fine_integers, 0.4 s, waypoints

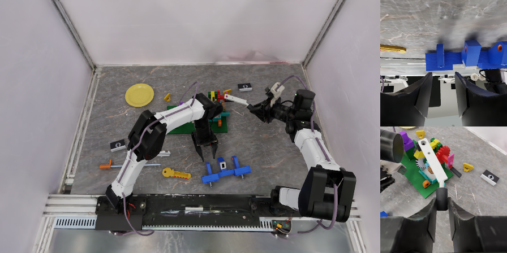R 346 -222 188, 62 73 -30, 76 -65 -1, 20. L 186 -39 72, -43 -13 -90, 23 -97 4, 38. Camera -160 0 962, 48 4 -88, 2 -100 -3
34593,-22224,18765,-19936,-9129,-14632,1971,18644,-3924,7175,29568,3291,-6865,3803

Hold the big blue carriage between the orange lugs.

34579,-22222,18748,-19940,-9125,-14624,0,18421,-3633,6672,29714,3397,-7155,3818
